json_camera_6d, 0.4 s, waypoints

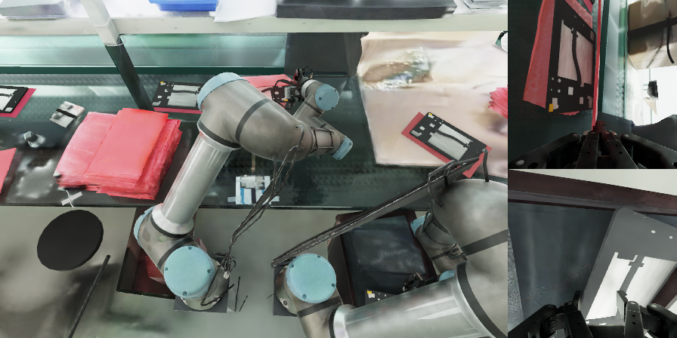R 512 454 935, -40 62 67, 12 76 -63, 53. L 167 -362 1155, -22 -44 87, -9 -88 -47, 3. Camera 930, -1 -50 -87
{"right": {"position": [0.512, 0.454, 0.935], "rotation": [0.908, 0.177, 0.380, 0.116, 0.764, -0.635], "gripper": 0.053}, "left": {"position": [0.167, -0.362, 1.155], "rotation": [-0.971, 0.180, -0.156, -0.088, -0.880, -0.467], "gripper": 0.003}}

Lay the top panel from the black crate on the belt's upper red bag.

{"right": {"position": [0.511, 0.454, 0.930], "rotation": [0.815, 0.353, 0.460, 0.092, 0.704, -0.704], "gripper": 0.053}, "left": {"position": [0.171, -0.317, 1.204], "rotation": [-0.973, 0.171, -0.157, -0.093, -0.908, -0.409], "gripper": 0.029}}
